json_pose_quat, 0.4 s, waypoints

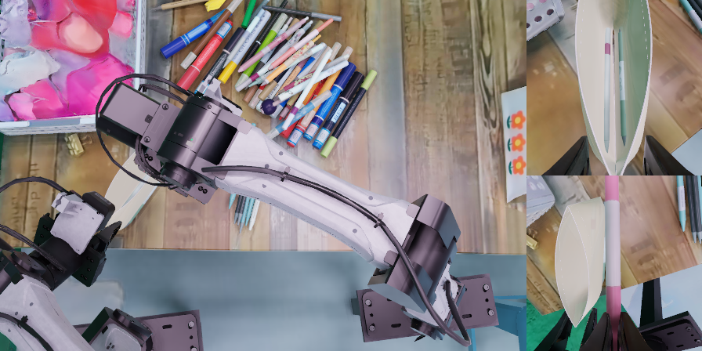R 224 115 195, 10 21 -97, -58 -78 -22, 7. L 184 242 86, 53 -48 -70, -66 -75 1, 34. Camera 38 24 1044, 19 -2 -98, -12 -99 0
{"right": {"position": [0.224, 0.115, 0.195], "rotation": [0.113, -0.944, 0.310, -0.014], "gripper": 0.007}, "left": {"position": [0.184, 0.242, 0.086], "rotation": [0.143, 0.863, -0.323, 0.360], "gripper": 0.034}}

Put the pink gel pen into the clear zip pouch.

{"right": {"position": [0.221, 0.181, 0.253], "rotation": [0.211, -0.880, 0.364, 0.220], "gripper": 0.000}, "left": {"position": [0.184, 0.241, 0.086], "rotation": [0.138, 0.863, -0.325, 0.361], "gripper": 0.023}}
